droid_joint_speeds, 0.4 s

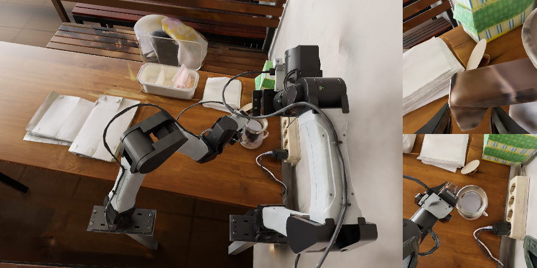R joints 5 71 91 -77 0 0, 273 -204 303, 54 4 -84, 9 -100 1, 97. L joints -51 118 56 39 -24 8, 380 -133 66, 84 -40 -37, -51 -81 -29, 37. Camera -148 -18 823, 52 1 -86, 6 -100 3

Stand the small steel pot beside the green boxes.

[0.00, 0.00, 0.00, 0.00, 0.00, 0.00, 0.01, 0.00, 0.01, 0.01, -0.01, -0.01, -0.02, 0.61]
